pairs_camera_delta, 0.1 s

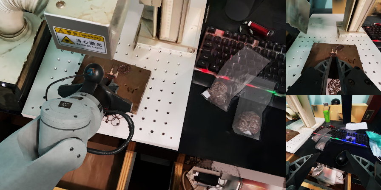R 325 116 678, -7 -48 87, 100 -3 7, 82. L -77 -29 830, 19 -35 92, 97 23 -11, 17. Camera 769, 0 -42 -91

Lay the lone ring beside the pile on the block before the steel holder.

L: position x=-1 y=+2 z=+2 rotation rx=-0.5 ry=-0.1 rz=+0.0 grip=+14
